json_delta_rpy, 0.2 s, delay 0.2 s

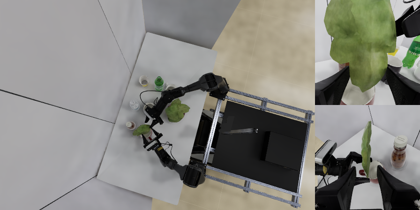R 397 117 208, 26 81 -53, 82 -47 -33, 41. L 396 166 128, 79 -59 -16, -57 -81 15, 68. Camera 313 180 1351, 6 -17 -98, -95 -32 -1

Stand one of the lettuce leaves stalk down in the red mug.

{"right": {"position": {"x": 2.5, "y": 7.2, "z": -5.1}, "rotation": {"roll": -0.3, "pitch": 0.0, "yaw": -0.3}, "grip": 0.23}, "left": {"position": {"x": -0.1, "y": 0.2, "z": 0.4}, "grip": 0.67}}
